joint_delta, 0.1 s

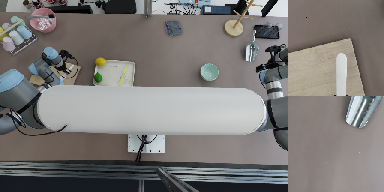R joints 88 -103 101 -85 138 -6, 411 -787 193, 2 6 -100, 20 -98 -6, 87. L joints -57 -84 -101 -116 -126 -14, 427 597 87, 0 0 -100, -52 -86 0, 13. Camera -163 19 1561, 27 0 -96, 1 -100 0

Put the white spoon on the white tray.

R500500500500500500499 L538464446568520449487
